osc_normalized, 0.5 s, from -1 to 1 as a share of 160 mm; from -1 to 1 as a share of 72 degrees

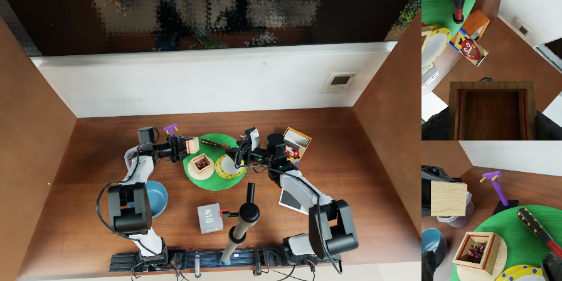R 373 -51 236, 53 80 -28, 68 -60 -42, 78. L 401 121 223, 32 -92 -23, 67 4 75, 55. Camera -106 41 1012, 55 0 -83, -3 -100 -2

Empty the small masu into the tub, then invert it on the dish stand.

[0.134, 0.395, 0.057, 0.117, 0.002, 0.154, -0.66, -0.018, -0.036, -0.017, 0.011, 0.000, -0.010, 0.70]
